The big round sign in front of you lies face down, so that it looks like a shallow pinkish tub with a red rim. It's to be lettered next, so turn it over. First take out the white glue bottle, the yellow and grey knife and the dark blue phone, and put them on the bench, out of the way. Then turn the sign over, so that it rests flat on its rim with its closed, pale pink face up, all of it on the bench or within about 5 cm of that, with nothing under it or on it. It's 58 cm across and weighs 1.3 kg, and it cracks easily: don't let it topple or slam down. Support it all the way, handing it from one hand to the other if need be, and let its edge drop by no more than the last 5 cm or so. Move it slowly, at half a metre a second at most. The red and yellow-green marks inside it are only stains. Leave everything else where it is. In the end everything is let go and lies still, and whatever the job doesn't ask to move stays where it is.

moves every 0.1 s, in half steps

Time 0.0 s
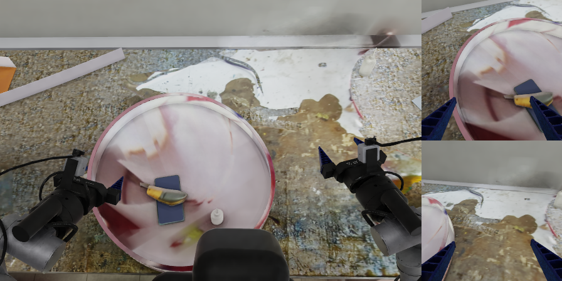C561 R578707361476529593597502525104e611730255 L421706343524558578595502469104e378680233

Le490524514
Le481548528
L504498502e478558538
L506498501e483558542
L506496501e485558545
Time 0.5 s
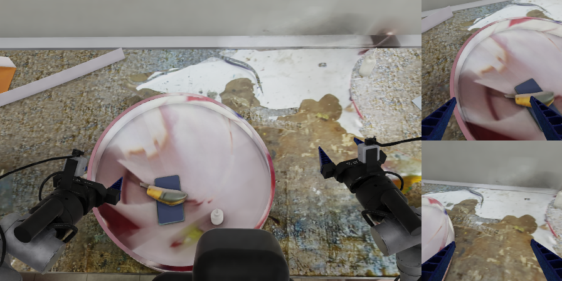C561 R578707361476529593597502525104e611730255 L421706343524558578595502469104e374691240

L506496501e489556547
L497506500e493560552
L493516497e495562558
L496516498e499562567
L500510500e502562575
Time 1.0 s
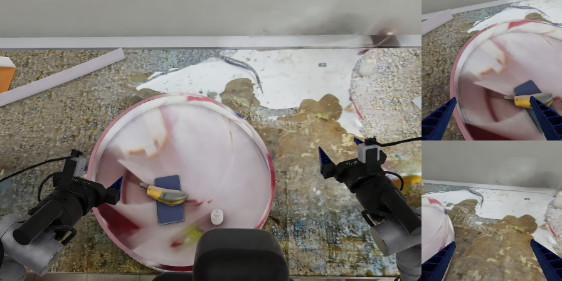C561 R578707361476529593597502525104e611730255 L420706343524557579595502470104e373702249

L501506502e508566583
L504504502e512568592
L504502502
L507500503
Le509526543
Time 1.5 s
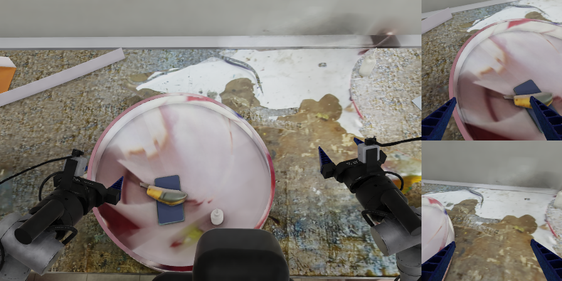C561 R578707361476529593597502525104e611730255 L421706343524558578595502470104e373709257

Le508526539
hold
hold
hold
hold
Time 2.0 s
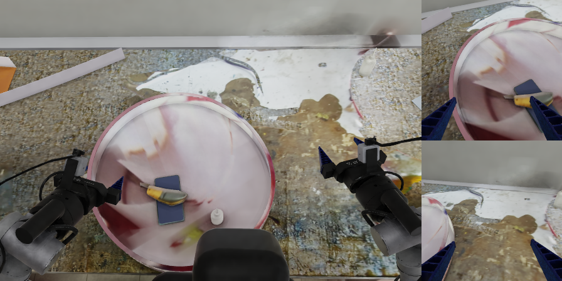C561 R578707361476529593597502525104e611730255 L421706343524558578595502469104e374711261

hold
hold
hold
hold
hold
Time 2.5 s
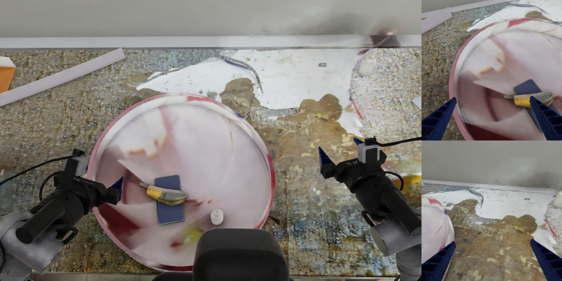C561 R578707361476529593597502525104e611730255 L421706344524558578595502469104e374712261

R492502496500500500486 L504506499500500500476
R485506493500500500486 L510514500500500500476
R468512483500500500492 L521526502500508503486
R455518475 L530536503496514505500e500502486
R444520469497492495500 L530536503493524507500e499494491
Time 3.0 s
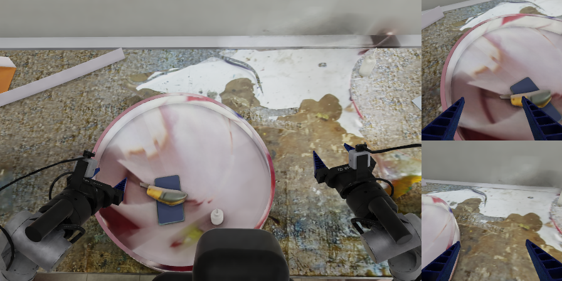C561 R571710358476529593597501525091e610732254 L426711344528559575592504462081e375713260

R441520466493486493500 L527532503493532510500
R443518465490482490500 L522526507493532510500
R444518466489480488500 L522522507493532510500
R442516467489478488500 L521520505493532510500
R442516467488476487500 L519520506494532509500
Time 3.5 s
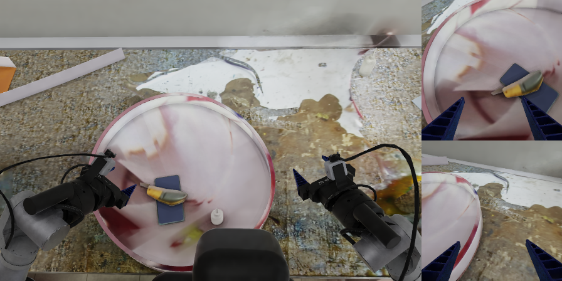C561 R556715349463540584591497542091e613726256 L432718345543567560576510435081e374709263

R444516466487476485500 L518520504494532509500
R444516466487476485500 L518520504491532509500
R444518466487474485500 L518518504493532510500
R443518465485472486500 L515518504493532510500
R444516466484472484500 L514520502493532510500
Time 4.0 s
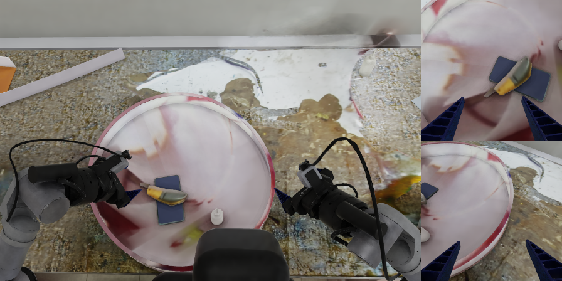C561 R541719340451556567577493563091e617714263 L437724345552575541551511415081e374702269

R446516470484472484500 L512520503493532510500
R446516470485472486500 L514520502493532510500
R448516468485474486500 L513520505493532510500
R445516468487474485500 L512520503493532510500
R445516468487474485500 L513520501493532510500
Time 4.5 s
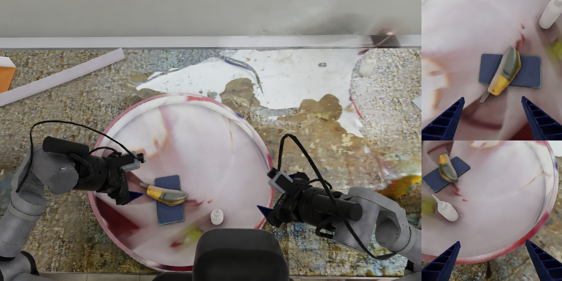C561 R527724331445571545559494581091e616699276 L440730345553582519522509403081e377694279

R445518468485474486500 L514522500494532512500
R446518470486476488500 L516522501495534511500
R445520471487478489500 L516524501494534509500
R444520469489478488500 L517524500493532510500
R466512483495488493500 L511514502495518506500
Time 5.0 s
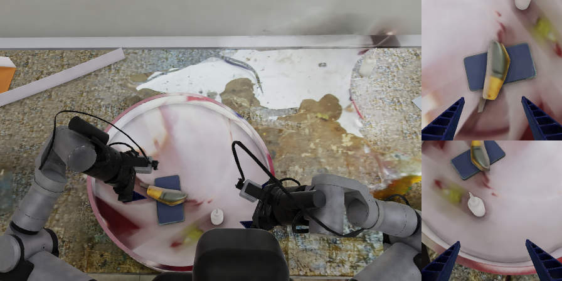C561 R514729324446580526541498591091e606696294 L444736344548588500492504400081e384698293

R470510489498494497500 L510512500498516504500e514492520
R467516484495494496500 L509520499496520505500e515490521
R464516481495492496500 L509520499495518506500
R481508491 L506512501498510504500
R485508496 L506512501500506503500
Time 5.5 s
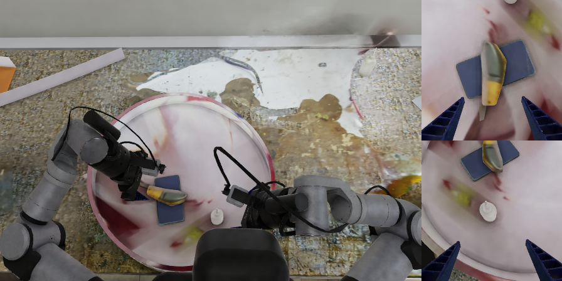C561 R507732321447582521538500593091e600697300 L446740344544590491479501402081e387697298

R483512497 L507516500
R484514494 L509516499498504501500e500494500
R487510495 L506514498e499490498
R488508497 L502510499
R490506497 L503508498
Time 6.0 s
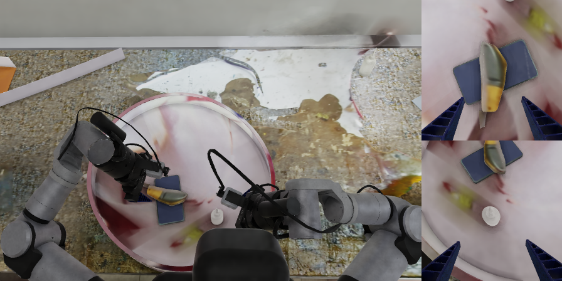C561 R504734320447582521538500593091e597698303 L448743344543590490477500403081e388697298

R490506497 L503510498500502500500
R490506497 L504510499
R489506495 L504510499
R493504497 L502506499
R496502498
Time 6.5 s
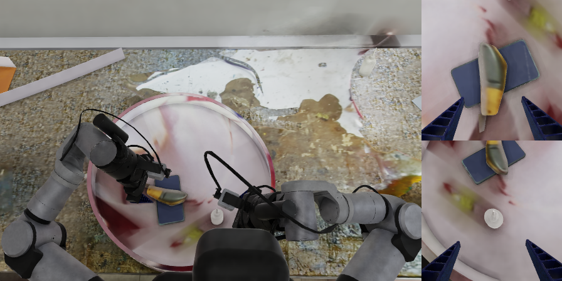C561 R502736320447582521538500593091e596699304 L449745343543590489476500403081e388698299

hold
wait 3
R496506501 L503504500
R492510503 L504508499
R485526506 L509518499
R478538511 L510524497
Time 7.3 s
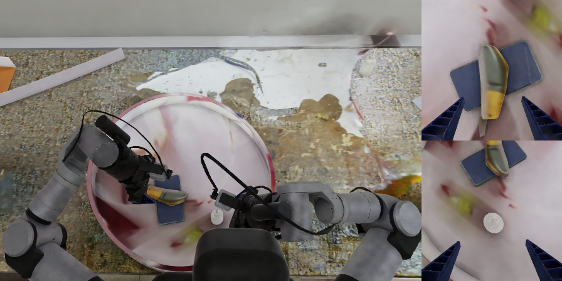C561 R500739321447582522537499593091e594701305 L450747343543590490476500403081e388699299

R478544511 L512530496
R480538510 L513530498
R483534507 L513526498
R491520504 L508514497
R493516505 L506512498
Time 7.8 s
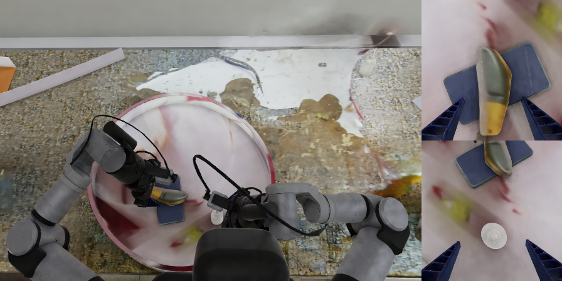C561 R495746323447582522537500593091e591706307 L453753343543590490476500403081e388702299

R490516507 L504514499
R491518504 L506514498
R493514505 L504510499
R495512503 L504508499
R495510503 L504508499
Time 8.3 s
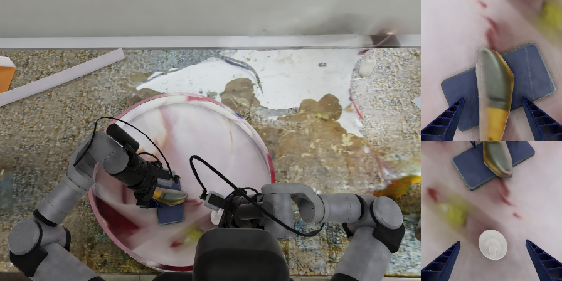C561 R493749324447582522537500593091e589709308 L454756343543590490476500403081e388703299

R495510503 L504508499
R495510503 L503508498
R497510502 L503508498
R498506501 L502504499
hold
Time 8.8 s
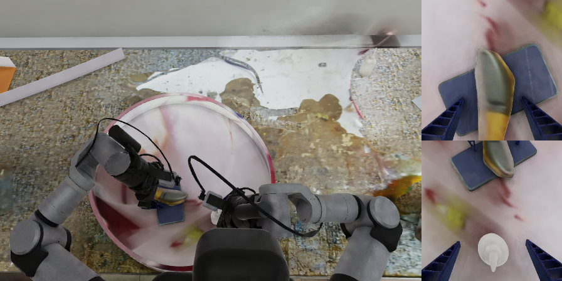C561 R492751324447582521537500593091e588710308 L454757343543590490476500403081e389704299

hold
hold
R501502502500500500460 L500500500500500500460
R501502502500500500460 L500500500500500500460
R500502500500500500460 L500500500500500500460
R500500500500500500460 L500500500500500500460
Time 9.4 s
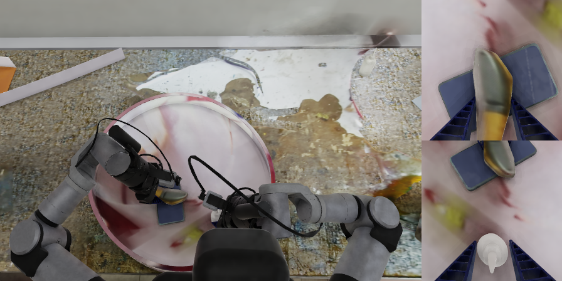C561 R492751325447582521537500593040e588710308 L454757343543590490476500403048e389704299

R500500500500500500460 L500500500500500500460
R500500500500500500467 L500500500500500500460
R500500500500500500467 L500500500500500500460
R500500500500500500467
R506488501 L498486501
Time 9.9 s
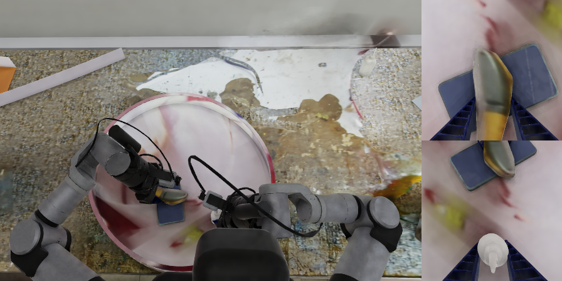C561 R492751324447582521537500593033e589709308 L454757343543590489476500403048e389703299

R512474503 L497470502
R529450513 L482444516500498500490
R543434519 L465430523500496500490
R548438522503506500490 L456436531503482500490
R548448522503510500490 L452452532503472500490
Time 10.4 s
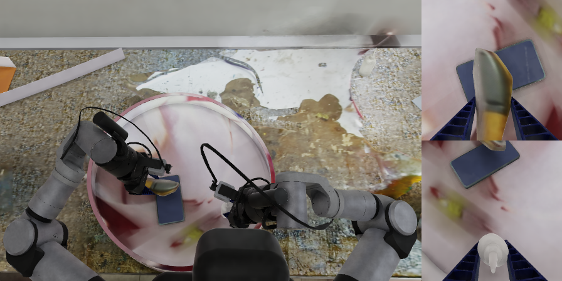C561 R501739327448582522539500592033e594703305 L447744347543590492483499401048e388698299

R550458521503510500490 L447464533500468500490
R552462522503512500490 L446470534500464500490
R557470521500514500490 L446476534502462499490
R560474521500516500490 L446480531502462499490
R561478523500516500490 L448486530500462500490
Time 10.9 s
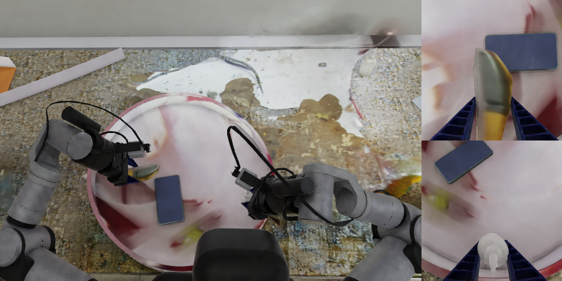C561 R515731332450582528549500587033e603698297 L434738355543590506516499401048e384692293

R562482522500516500490 L449488529500462500490
R562486522500518500490 L449490529500462500490
R562488522502518499490 L449492529501462502490
R562490522502518499490 L451494528503462500490e489480478
R564492521500518500490 L453496527502462499490
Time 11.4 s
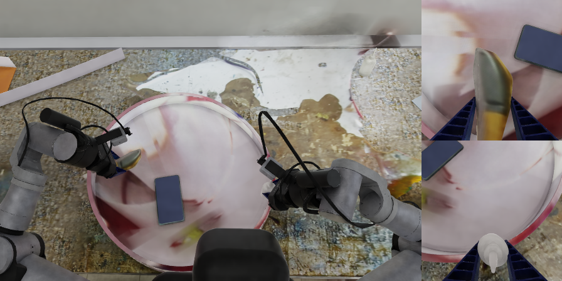C561 R531728337456582535562499579033e611695287 L422736362538590521549500413048e381689289

R564496521500518500490 L451500525500462500490
R565498522500520500490 L453500527500462500490
R564502521500520500490 L453500527500462500490
R564502521501520502490 L451500525500462500490
R564504521500518500490 L451502525500462500490
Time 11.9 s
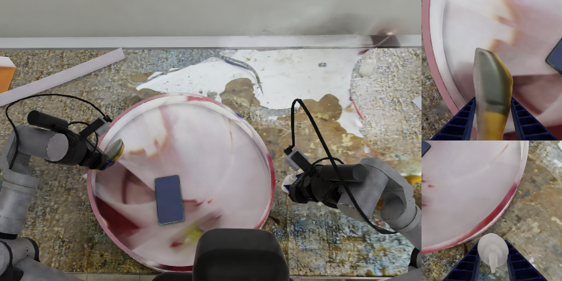C561 R547728342462582542574500567033e616693275 L410737369529590533576499435048e380687286

R565506522500518500490 L450504526501462502490
R564508521500518500490 L450506526501462502490
R564510521500518500490 L450504526500462500490
R564510521500518500490 L451506528500462500490
R564512521502518499490 L454506528500462500490
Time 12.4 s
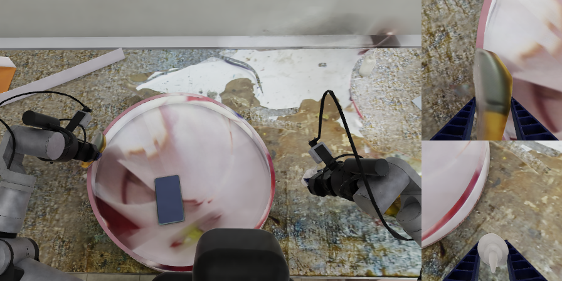C561 R563731347469582547583500555033e619694268 L398739375515590540594500465048e381687287

R562514522502518499490 L451510528500464500490
R561516520500516500490 L449510529502464499490
R560518519500514500490 L448514530502462499490
R560520519500514500490 L446516531501462502490
R558522520501512502490 L444520532500466500490
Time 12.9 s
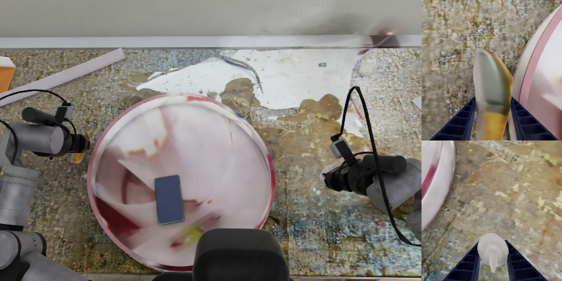C561 R579736352476582551590499544033e620697264 L384743383501590543600500498048e383690291

R558524520501512502490 L447522533500468500490
R557528518500508500490 L446528531500474500490
R554530518 L449532529502484499490
R533518511 L467518516502490499490
R526520509 L475520513
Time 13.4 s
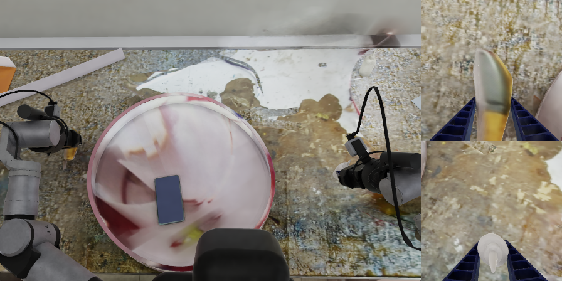C561 R590742356478582552592499540033e620702262 L373750389494590543599500514048e387694298

R529524509 L476526517
R530528508 L472530513
R516514506 L483512507
R511514505 L491512504
R510516503 L493516505
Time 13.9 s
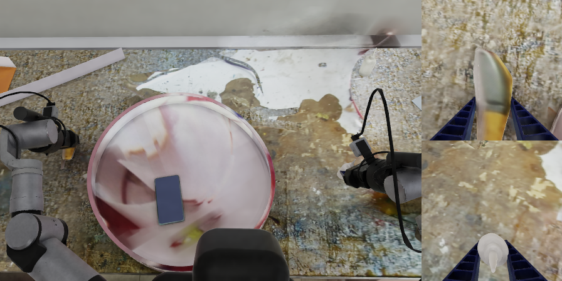C561 R595747358478582553592499540033e619704261 L369755392494590543599500514048e390696301

R508520501 L492520503
R507514503 L494516502
R507512503 L494512502
R505510504 L494512502
R504510502 L494510502
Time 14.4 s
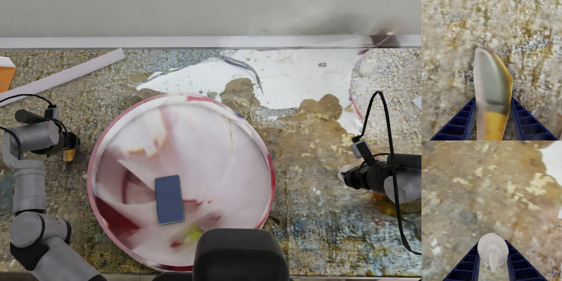C561 R597750358478582552592499540033e619706261 L368759392494590543599500514048e391697302

R504508502 L496510501
R506508501 L496510501
R503506500 L496508501
L497504500
hold
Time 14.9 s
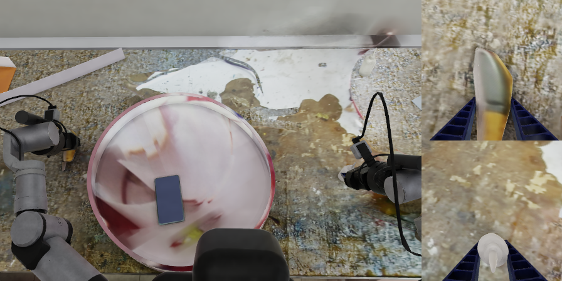C561 R597752358478582552592499540033e619706261 L368760393494590544599500514048e391698302

hold
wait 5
R500500500500502500540 L499502498500500500540
R500500500500502500540 L499502498500500500540
R503490493500500500540 L500488490498500501540
R505482487500500500526 L499474481498500501532
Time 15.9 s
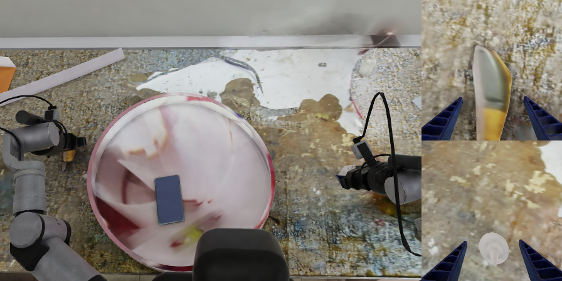C561 R598751357478582553592500539076e619706260 L368759391494590543599500514091e390697301

R513458473500500500512 L511444467500500500517
R517440461500500500505 L526422454500500500508
R521434460 L530432459
R518438460 L531456468
R516446467 L526470474
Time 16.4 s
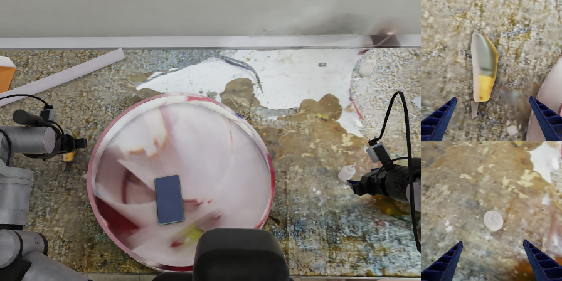C561 R602737348477582553592500540084e620702255 L373745382494590543599500515102e382690290

R516446467 L532466470
R516444464 L540464464
R513454473 L548464461498504501500
R511470485 L553468460
R505488494e502478489 L555472460
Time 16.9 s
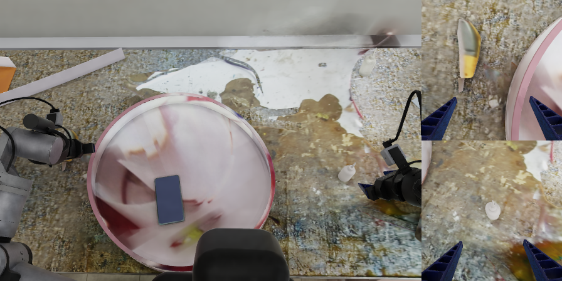C561 R604726342477582553592500540084e621700253 L385737372494591542599500515102e379683283

R503496498e502476489 L554476459498502501500
R503502498 L557482459
L559482463
L561486461497502500500e497492490
L561488461e498498494
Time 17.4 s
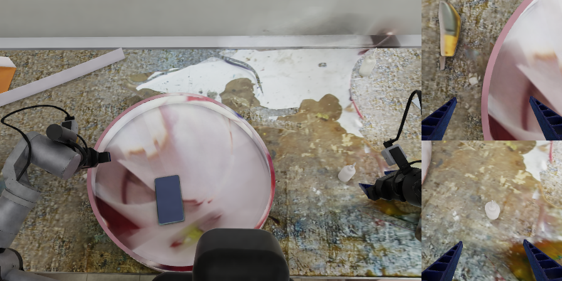C561 R604726342478582553592500540084e621698251 L399733362494591540599500515102e378679278

L563492465
Re501486494 L563494465
Re500484493 L563496465
L564496466498502501500
L566500468
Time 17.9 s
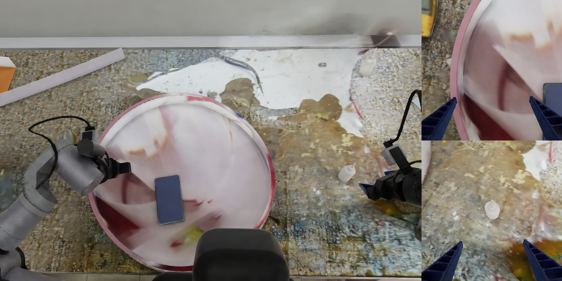C561 R605726342478582553592500539084e621696250 L415733353494592539599500515102e379680280

L567502470
L564504469
L564506469499502498500
L564510469
L565512471
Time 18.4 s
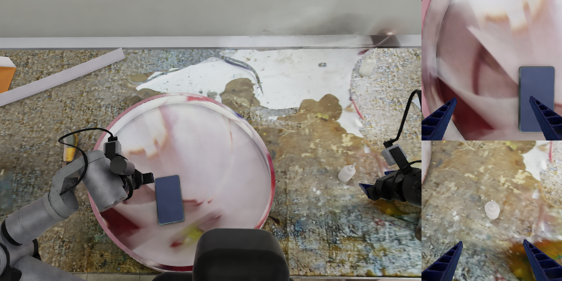C561 R605726342478582553592500539084e621696250 L431735345495592538599499516102e382683288

L565514471498504501500
L566516472e529496543
L563520475e531490540
Re499488496 L561522476
Re499488496 L537512486
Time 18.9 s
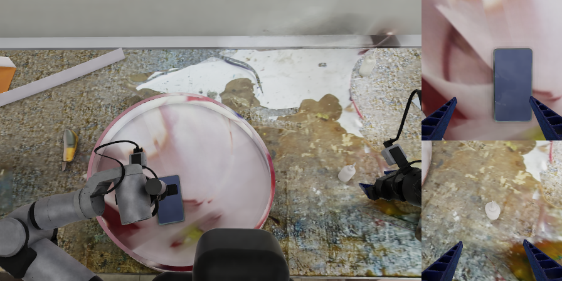C561 R604726342478582553592500539084e621695250 L447740339495593537599499515102e389685299

L532514490
L532520490e522484521
L535522487e523478518
L518510494
L515512497
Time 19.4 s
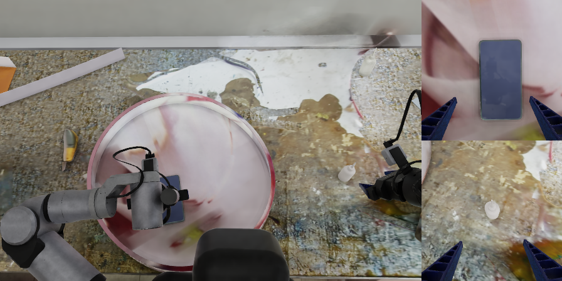C561 R605727342478582553592500539084e621695249 L453744337495593537599500515102e393683303

L512516499
L512518499e508488504
L510516500e507482503
L504508502
L504508502
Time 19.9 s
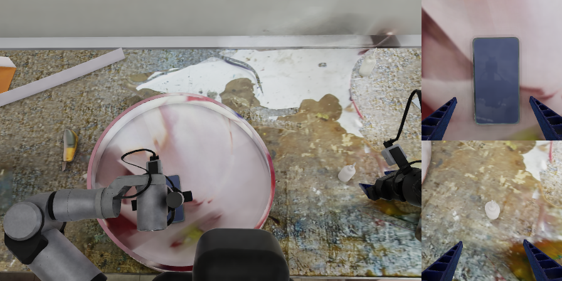C561 R605726342478582553592500539084e621695249 L455748337495593537599500515102e395682304

L507508500
L506510498
L506510498e506488501
L504506499e504484499
hold
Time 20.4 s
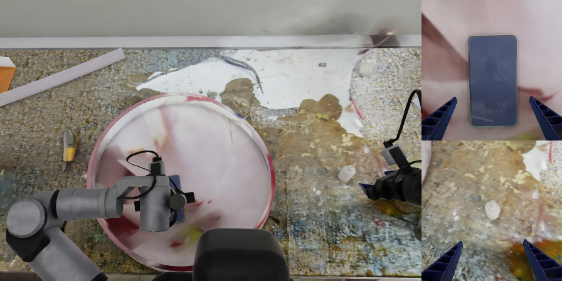C561 R604726342478582553592500539084e621695249 L457750337495593537599500514102e396681305

hold
hold
hold
L500504503
L500510503
L497522507
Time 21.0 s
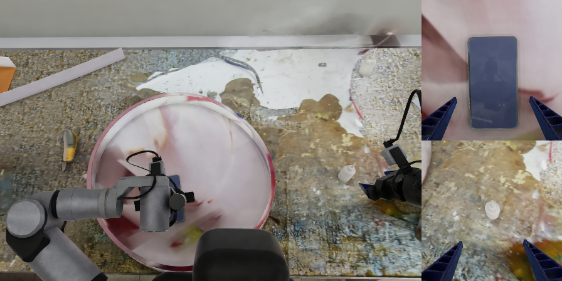C561 R604726342478582553592500539084e621695249 L456751338495592538599499514102e396682305

L500528510
L499524506
L499518506
L499516506
L501516504
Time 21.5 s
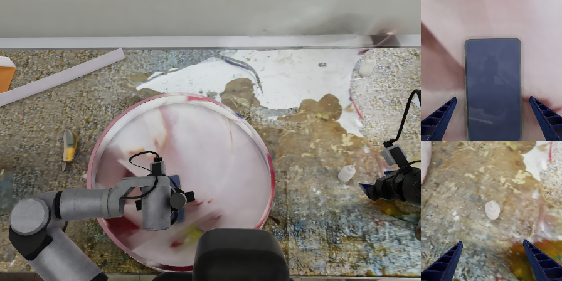C561 R604726342478582553592500539084e621695249 L456756340495593538599500514102e396684306

L501514504
L500512503
L500512503e504496502
L500512503e504496502
L499508506
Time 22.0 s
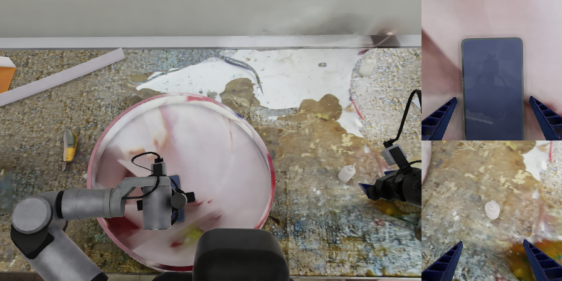C561 R604726342478582553592500539084e621695249 L456759340495593537599500514102e396685306

L500506503
hold
hold
hold
hold
L500500500498500501460
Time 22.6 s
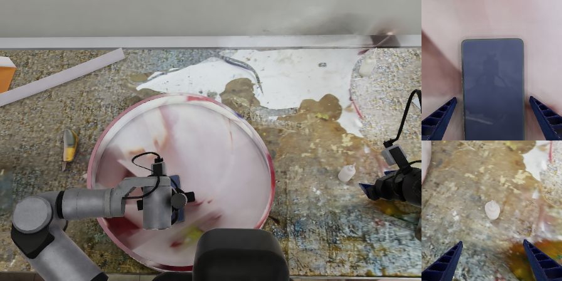C561 R604726342478582553592500539084e621695249 L456759341495593537599500514096e396685306

L500500500498500501460
L500500503500500500460
L500498500500500500460
L500498500500500500460
L500500500500500500460
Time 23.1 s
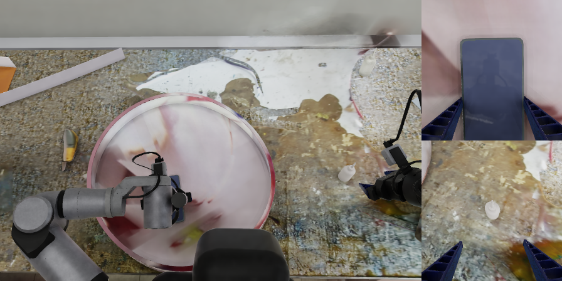C561 R604726342478582553592500539084e621695249 L456760341495593537599500514082e396684306

L491486501
L484472502
L468454503
L455444503
L446446504
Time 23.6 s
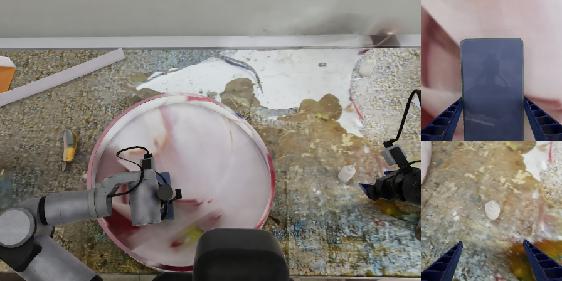C561 R604726342478582553592500539084e621695249 L448751340495593536599500514082e390679298

L446454504
L442462505
L439468504
L435472502
L434476503
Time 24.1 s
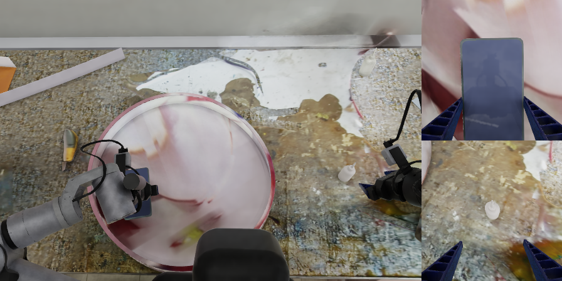C561 R604726342478582553592500539084e621695249 L432742341495593537599500513082e382674282

L434480503
L432482502
L431486503
L430488501
L430492501
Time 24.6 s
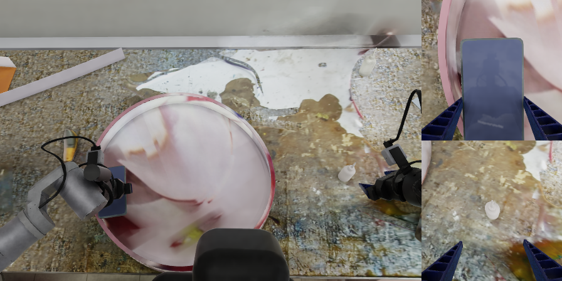C561 R604726342478582553592500539084e621695249 L415738341495593537599500513082e378670267

L428494502
L427496501
L427498501
L430502501
L428502502e507480473
